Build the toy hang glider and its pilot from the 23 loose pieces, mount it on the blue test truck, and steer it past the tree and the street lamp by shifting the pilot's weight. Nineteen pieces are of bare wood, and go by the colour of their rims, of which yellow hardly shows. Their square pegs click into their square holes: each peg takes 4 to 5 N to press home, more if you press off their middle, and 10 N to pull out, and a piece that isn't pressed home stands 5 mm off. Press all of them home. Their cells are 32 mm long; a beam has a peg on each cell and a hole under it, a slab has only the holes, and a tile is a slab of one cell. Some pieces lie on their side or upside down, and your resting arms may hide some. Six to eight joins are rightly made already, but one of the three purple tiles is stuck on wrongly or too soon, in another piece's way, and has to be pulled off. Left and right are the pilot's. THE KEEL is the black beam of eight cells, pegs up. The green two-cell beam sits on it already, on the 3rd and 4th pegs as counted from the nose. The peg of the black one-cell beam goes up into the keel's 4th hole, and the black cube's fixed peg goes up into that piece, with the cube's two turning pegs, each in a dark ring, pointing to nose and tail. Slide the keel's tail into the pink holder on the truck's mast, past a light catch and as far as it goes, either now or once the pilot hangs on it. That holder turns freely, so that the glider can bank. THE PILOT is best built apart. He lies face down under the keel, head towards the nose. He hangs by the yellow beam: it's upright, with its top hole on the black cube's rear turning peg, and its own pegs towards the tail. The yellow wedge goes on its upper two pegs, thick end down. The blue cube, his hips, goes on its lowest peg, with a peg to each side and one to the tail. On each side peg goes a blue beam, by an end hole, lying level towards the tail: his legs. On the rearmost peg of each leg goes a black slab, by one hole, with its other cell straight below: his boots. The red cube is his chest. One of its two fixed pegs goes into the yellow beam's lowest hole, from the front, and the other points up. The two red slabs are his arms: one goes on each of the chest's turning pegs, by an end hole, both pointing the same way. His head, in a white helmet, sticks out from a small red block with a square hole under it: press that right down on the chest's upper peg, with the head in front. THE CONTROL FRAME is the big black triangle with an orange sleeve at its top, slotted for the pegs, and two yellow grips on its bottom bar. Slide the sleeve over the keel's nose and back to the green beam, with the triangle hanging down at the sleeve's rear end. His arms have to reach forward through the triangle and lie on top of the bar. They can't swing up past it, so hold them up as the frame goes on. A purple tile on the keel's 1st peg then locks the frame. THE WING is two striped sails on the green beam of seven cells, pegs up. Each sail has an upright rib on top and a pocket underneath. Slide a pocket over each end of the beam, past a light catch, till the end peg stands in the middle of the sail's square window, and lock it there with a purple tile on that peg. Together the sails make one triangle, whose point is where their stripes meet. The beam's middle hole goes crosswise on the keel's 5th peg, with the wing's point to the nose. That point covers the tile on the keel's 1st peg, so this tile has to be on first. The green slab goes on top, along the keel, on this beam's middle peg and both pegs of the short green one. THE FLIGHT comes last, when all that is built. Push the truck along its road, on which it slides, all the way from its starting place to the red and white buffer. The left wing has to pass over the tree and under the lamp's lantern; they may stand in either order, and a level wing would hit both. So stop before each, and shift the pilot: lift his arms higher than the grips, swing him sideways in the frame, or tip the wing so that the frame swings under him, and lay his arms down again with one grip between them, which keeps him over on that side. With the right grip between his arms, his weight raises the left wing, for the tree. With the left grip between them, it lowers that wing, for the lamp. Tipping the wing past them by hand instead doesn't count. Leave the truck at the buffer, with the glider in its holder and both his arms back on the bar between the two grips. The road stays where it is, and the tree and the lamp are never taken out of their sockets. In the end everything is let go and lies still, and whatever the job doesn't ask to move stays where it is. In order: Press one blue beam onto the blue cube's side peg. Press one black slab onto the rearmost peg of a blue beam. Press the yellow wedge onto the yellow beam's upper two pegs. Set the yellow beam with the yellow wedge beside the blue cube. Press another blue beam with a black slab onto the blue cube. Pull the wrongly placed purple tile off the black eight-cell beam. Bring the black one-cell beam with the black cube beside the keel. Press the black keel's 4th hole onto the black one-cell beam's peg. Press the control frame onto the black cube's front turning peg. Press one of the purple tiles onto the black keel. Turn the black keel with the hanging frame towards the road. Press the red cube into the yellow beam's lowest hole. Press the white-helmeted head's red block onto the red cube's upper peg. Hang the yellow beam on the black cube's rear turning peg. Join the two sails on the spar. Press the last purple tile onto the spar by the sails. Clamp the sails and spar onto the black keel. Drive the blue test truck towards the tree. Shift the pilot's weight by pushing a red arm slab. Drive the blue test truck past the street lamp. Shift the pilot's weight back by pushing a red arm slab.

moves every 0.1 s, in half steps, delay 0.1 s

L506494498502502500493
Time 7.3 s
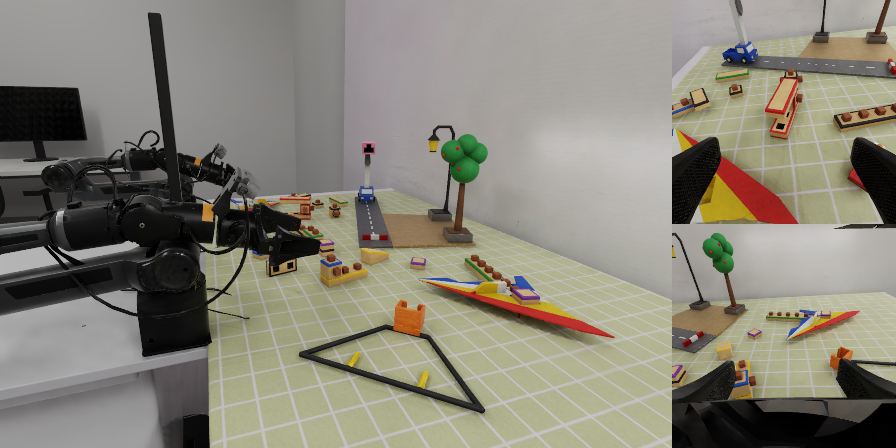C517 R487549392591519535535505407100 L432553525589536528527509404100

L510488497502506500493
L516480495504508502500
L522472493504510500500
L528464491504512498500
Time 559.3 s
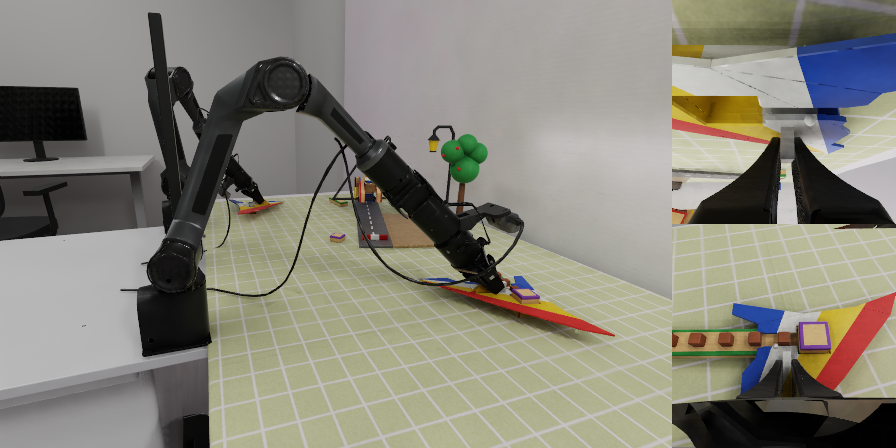C517 R569575398570571505509498400008 L433576564554579528455499589008

R500480498 L496506498
R500474498 L496506498
R502468498 L496506498
R502464498 L494506498
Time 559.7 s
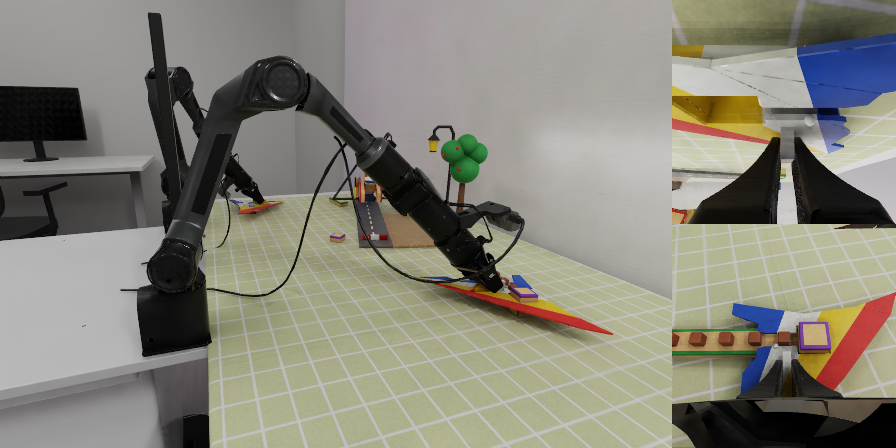C517 R568574399569572506510498401008 L433576564554579528455499589008

R500458502500500496494 L494506498
R496454508500496496494 L496506498
R476444537500482492494 L496506498
R457436562501468488494 L496506498
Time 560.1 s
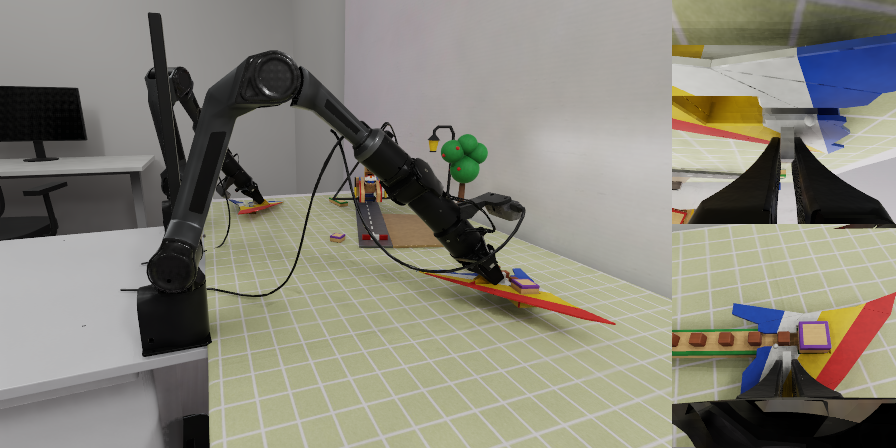C517 R567569398569572506511497401008 L433576564554579528455499589008

R440436585501458482494 L496506498
R431440601501450478494 L496506498
R429440604501448474494 L494506498
R427440602502448470494 L494506498
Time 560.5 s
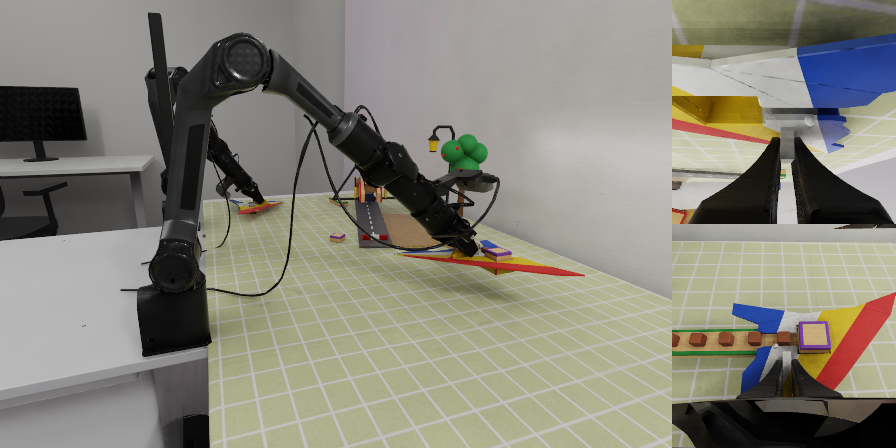C517 R558561411572567521532495405008 L433576564554579528455499589008

R427438602500448466494 L496506498
R427438602500450464494 L496506498
R427436600502454462494 L494506498
R427436598504456460494 L494506498
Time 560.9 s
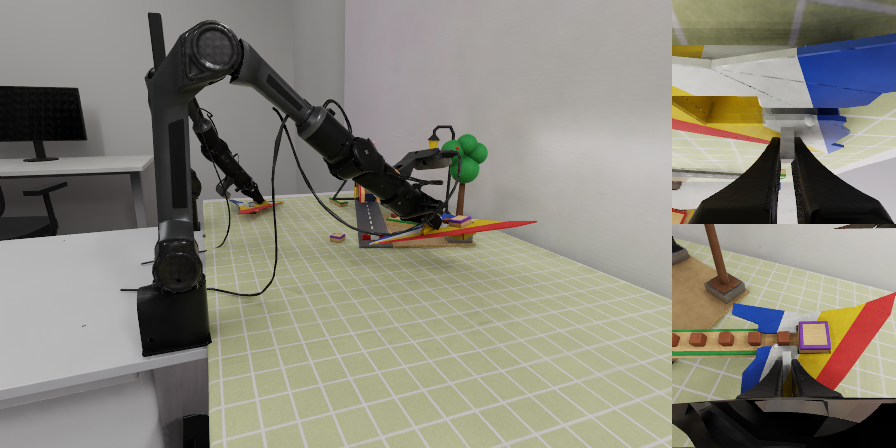C517 R545553427572556542557486419008 L433576564554579528455499589008

R427434598504458458494 L496506498
R427432596504460456494 L496506498
R427432596504462454494 L494506498
R427430594506464454494 L496506498
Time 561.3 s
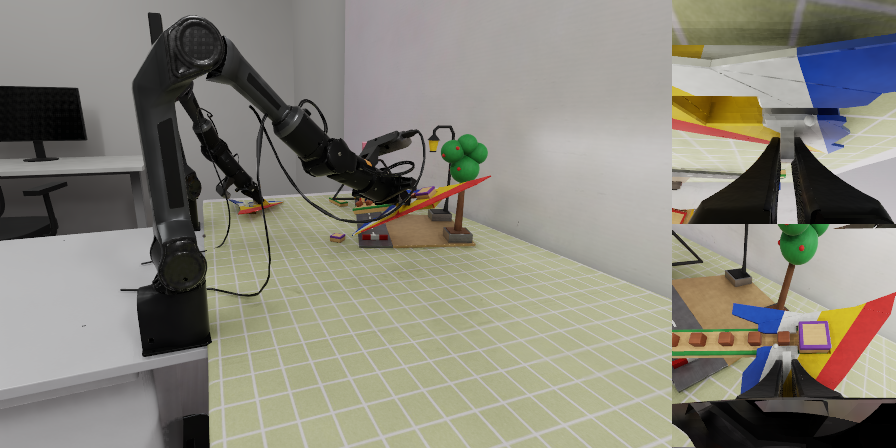C517 R533545444569542560572473436008 L433576564554579529455499589008

R427432592506466452494 L496506498
R427432590508468452494 L494506498
R430432584508472454494 L494506498
R436434579510478456494 L496506498
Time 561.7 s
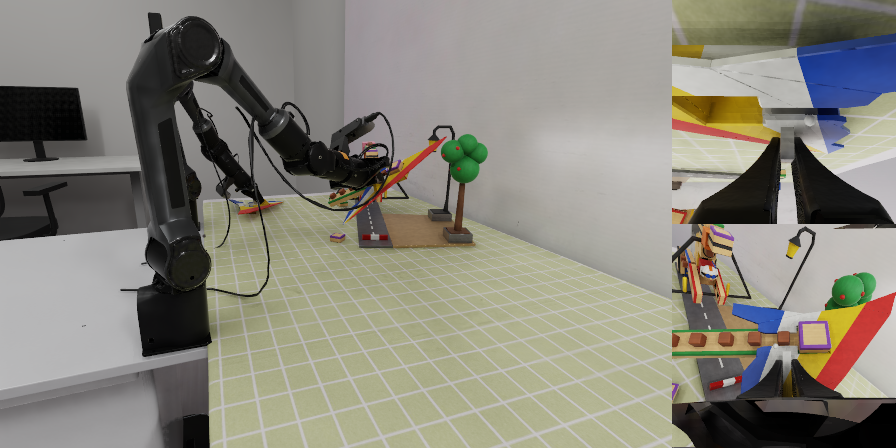C517 R521536460562525574575455452008 L433576564554579528455499589008

R447446565510484462494 L496506498
R457454554510488468494 L494506498
R478466531507494480494 L500498492494498500493
R493474514507500488494 L505490484488498495493
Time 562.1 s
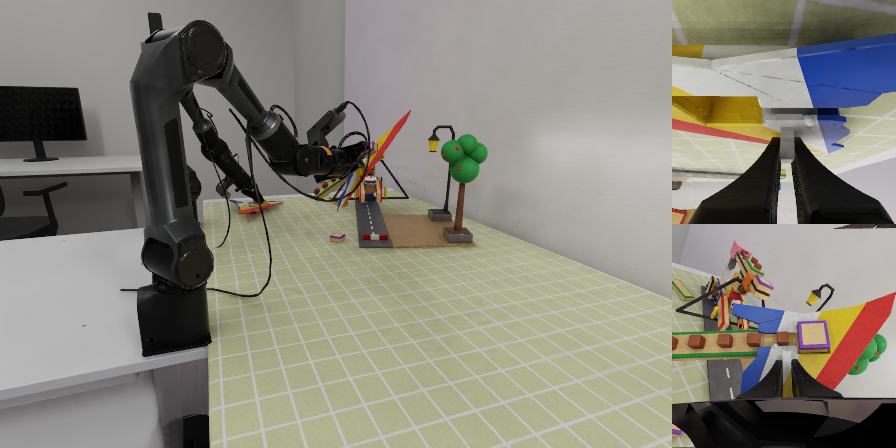C517 R511530471556512582571442460008 L433576564554579528454499589008

R502480504506502494494 L505490486490498495493
R506484500508502496494 L505494488492498498493
R506484500508502498494 L502496494
R504484500508502498494 L502496496
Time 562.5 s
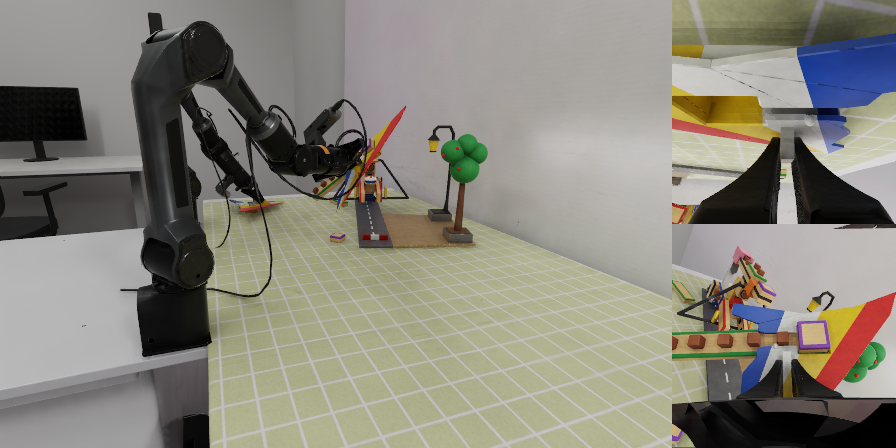C517 R510529472556511582570440461008 L433576562555580526453503588008

R504484500508502498494 L502496496
R504484500506502498494 L502496496
R504484498506502498494 L502496496
R506484498506502498494 L502496496
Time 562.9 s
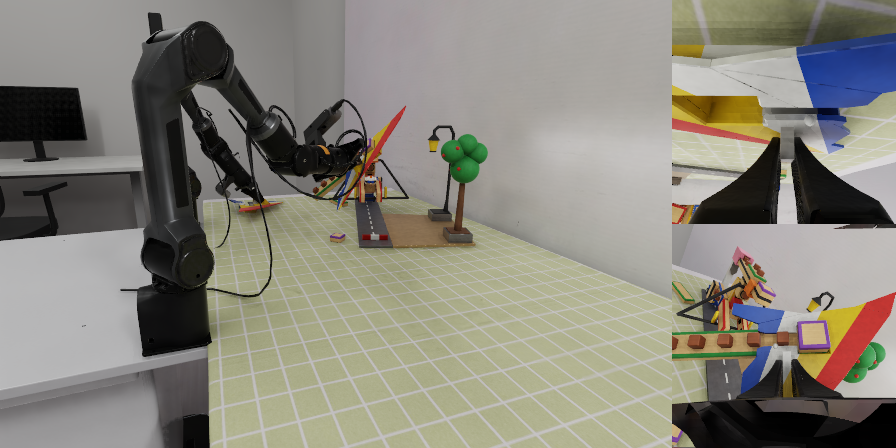C517 R510529472556510582570440461008 L433576562555580526453503588008

R506484498506502498494 L502496496
R504484500506502498494 L502498496
R504484500506502498494 L502498498
R504484500506502498494
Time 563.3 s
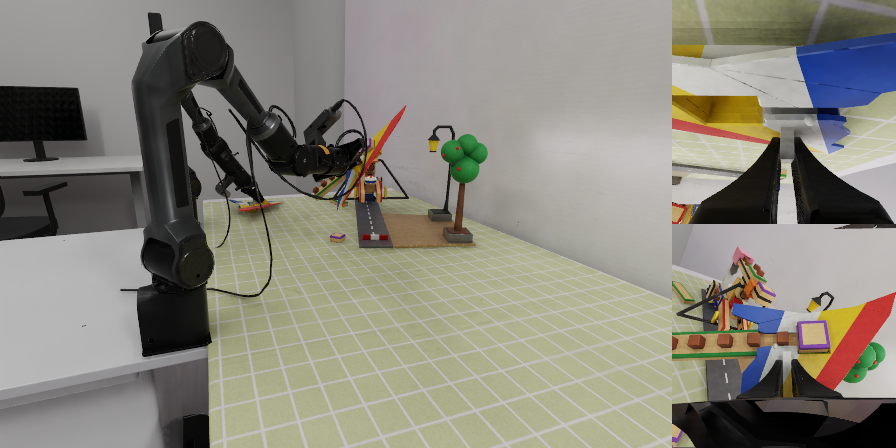C517 R510529472556510582570440461008 L433575562555580526453504588008

R504486498506502498494
R504486498506502498494
R504486500506502498494
R504486498506502498494
R504486498506502498494
R504486500
R502488500
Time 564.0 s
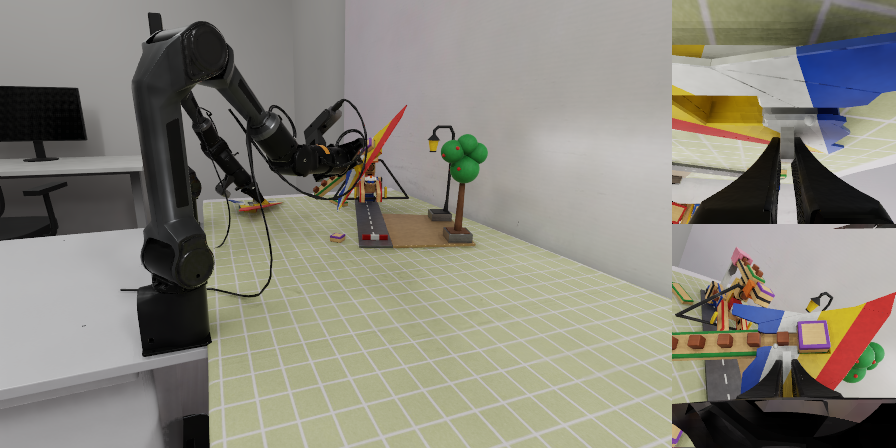C517 R510529472556510582569440460008 L434575562555580525453504588007

R504488500
R502488500
R502488500
R502488500
R502488500
R502490500
R502488500 L500484506504502500493
R502488500 L498468508508502500493
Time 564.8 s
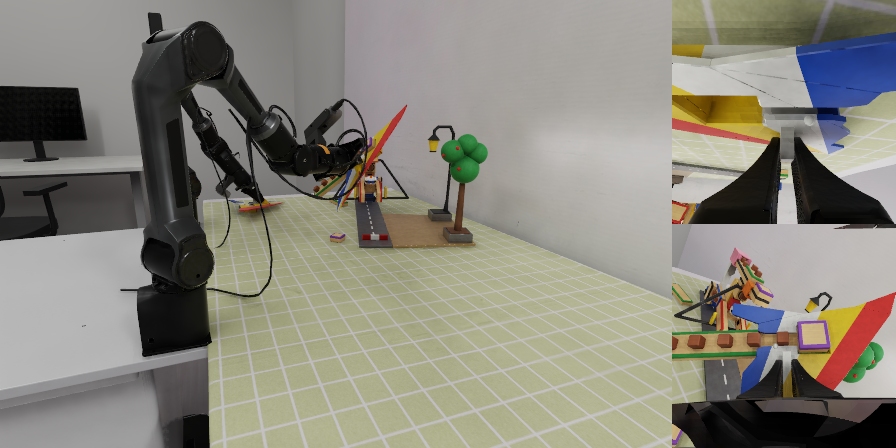C517 R510529472556510582569440460008 L434575562555580525453505588008

R502488500 L506458494512514503493
R502488500 L517450485518526503493
R502488500 L528460469524540505493
R502490500 L534470458526552505493
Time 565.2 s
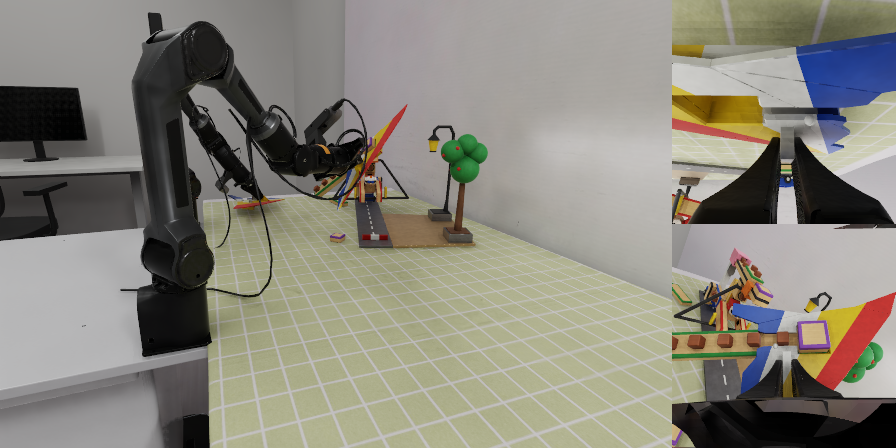C517 R510528472556509582569441459008 L434571558555580523463500593008

R502492500 L536478454528556503493
L537482450530560504493
L535486448530560502493
L535490446528560501493
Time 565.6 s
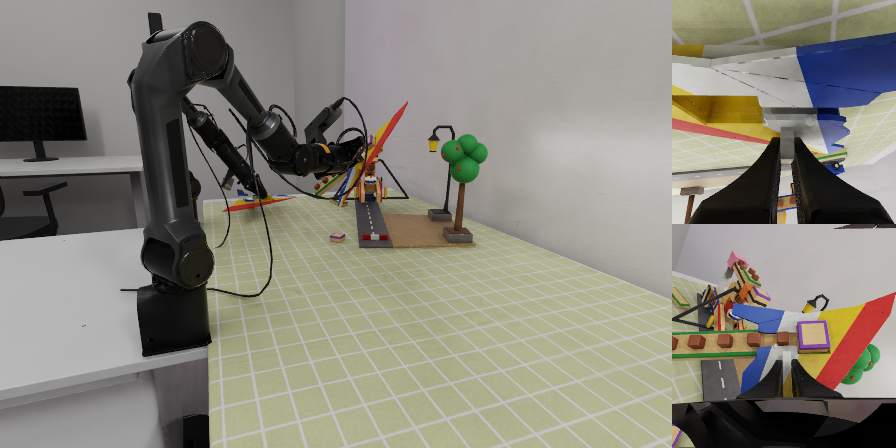C517 R511528472557508582569441458008 L440569550559579515494487599008

L533490446528560501493
L535488446528560499493
L535488446528560497493
L533490446526560497493
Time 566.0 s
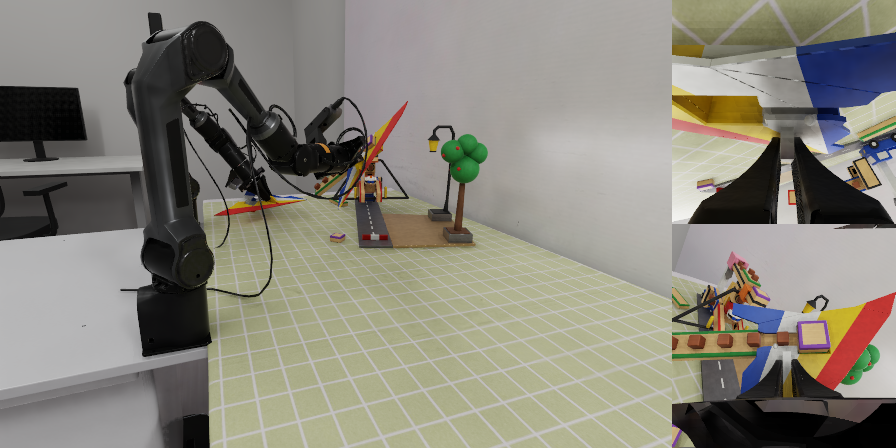C517 R511527472557508582569441458008 L445569540561579504528474592008

L535488448526560497493
L537486448526558495493
L539484450526560493493
L540484454526560493493
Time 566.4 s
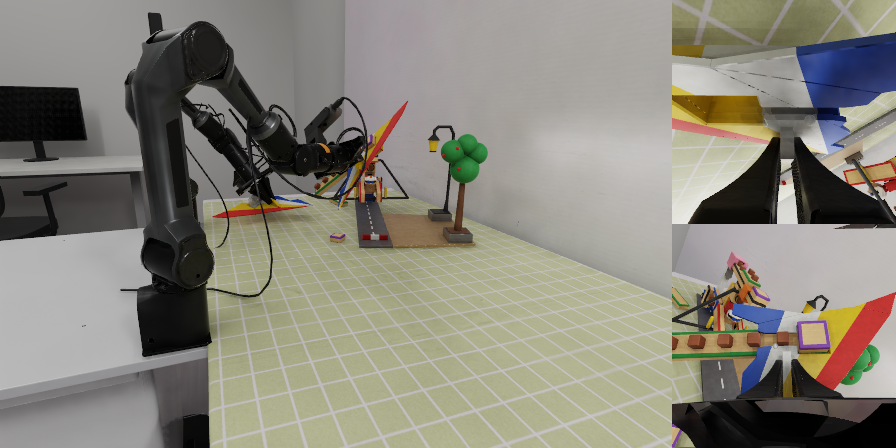C517 R511527472557508582569441458008 L449569529560580493557464574008

L540484454526560491493
L541486452526560491493
L541486450525562489493
L543486448525562489493
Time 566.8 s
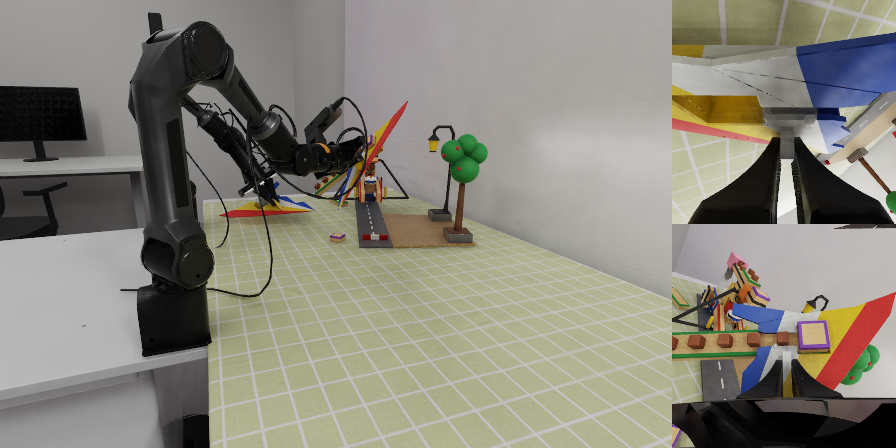C517 R511527472557508582569441458008 L454568520557580482577455545008

L543486448525562487493
L543484448525560485493
L543486448523560485493
L545484446523560483493
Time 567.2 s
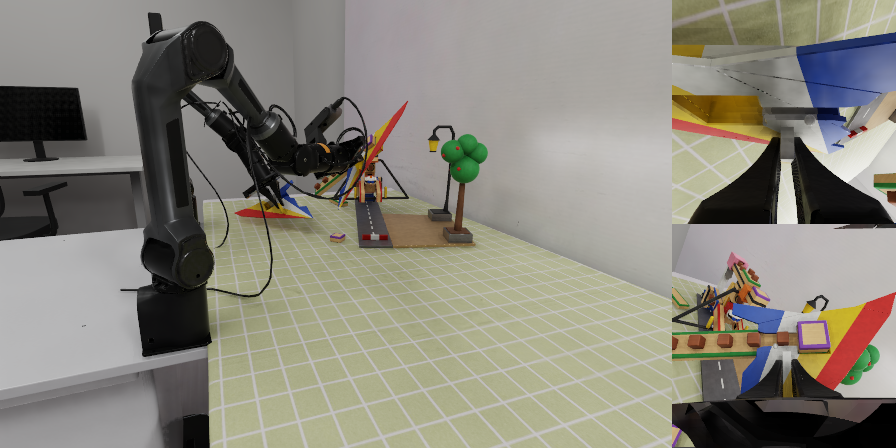C517 R511527472557508582569441458008 L458567511552580472585448511008

L545484444523560481493
L545484442523560481493
L549480444521554481493
L553474445517550481493
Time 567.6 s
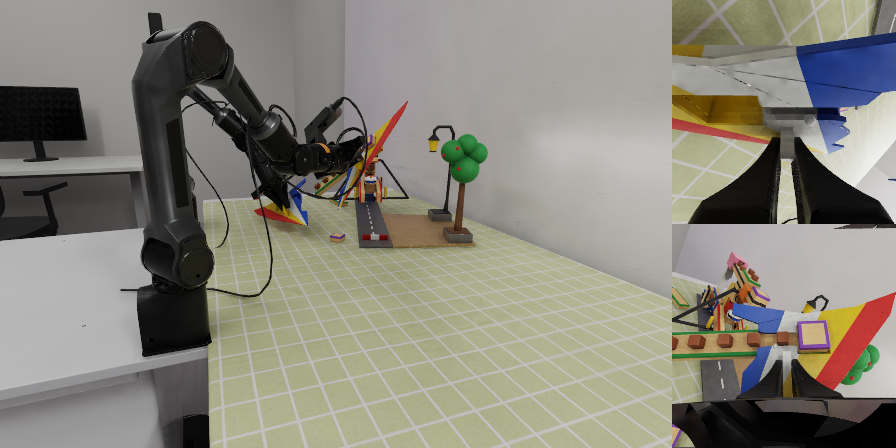C517 R511527472557508582569441458008 L464567501547580463579443477008

L554466455513532485493
L556458463509518488493
L541466480504506492493
L526476491
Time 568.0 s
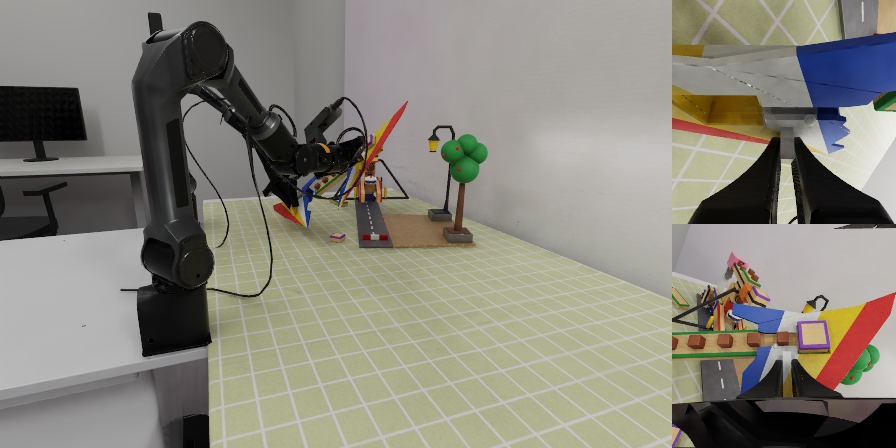C517 R511527472557508582569441458008 L470563493544580460570441459008

L516486499
L514488499
L516488499
L516488499
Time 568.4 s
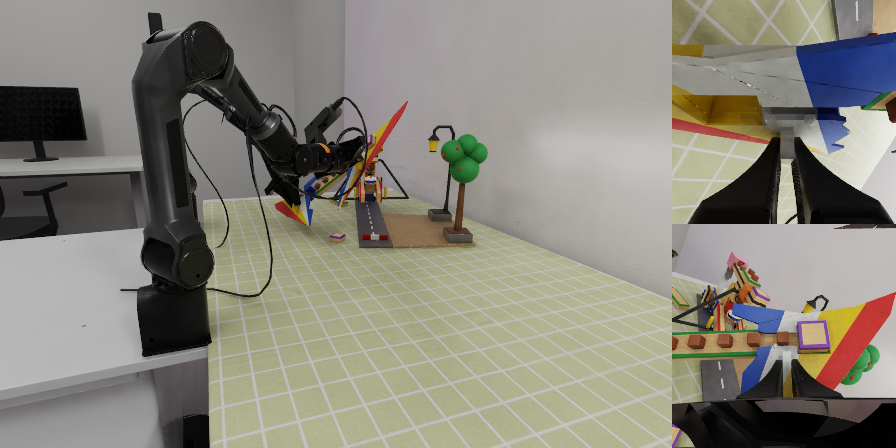C517 R511527472557508582569441458008 L471562493544581460570442459008

L516488501
L516486501
L516486501
L516486501
L516486501
L516486501
L514490501
L510494501
L506498500
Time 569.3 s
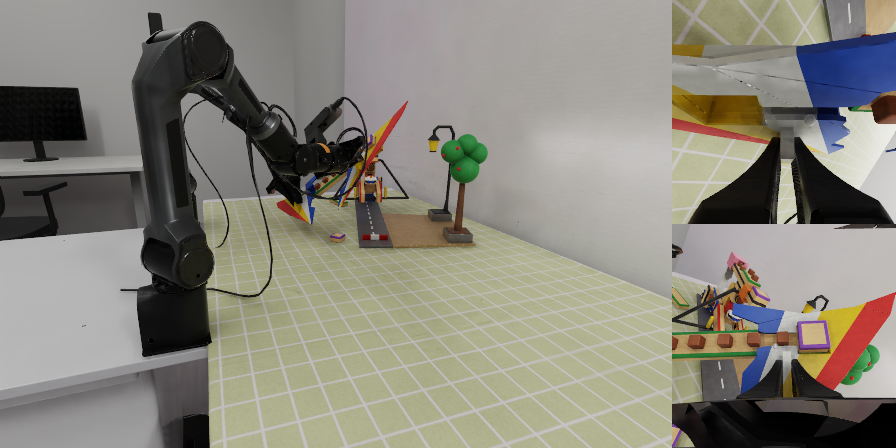C517 R511527472557508582569441458008 L473561493545580460569441459008

hold
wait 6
L506500496498500498493
L510502493496500496493
L514502491496498496493
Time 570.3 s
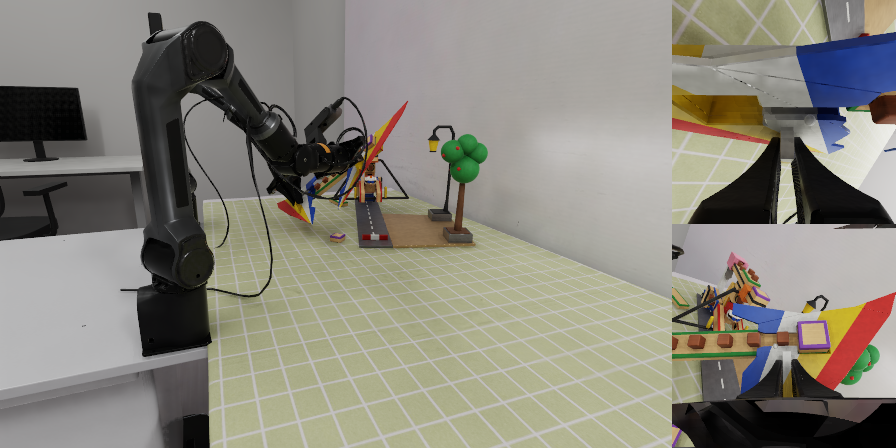C517 R511527472557508582569441458008 L473561492545579459569440459008

L514504495496498496493
L512504497
L510504501
L506502502
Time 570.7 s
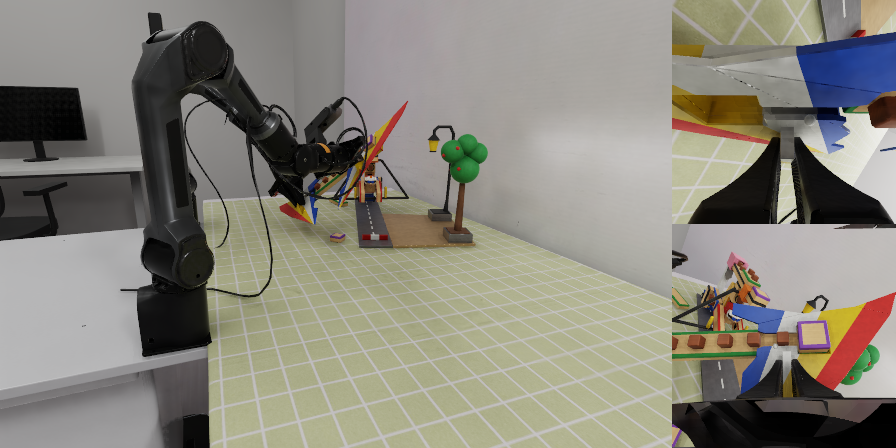C517 R511527472557508582569441458008 L475562490546578457568438461008

L506500504
L504500504
L504500504
L504500504
L504500504
L504500504
L502500504
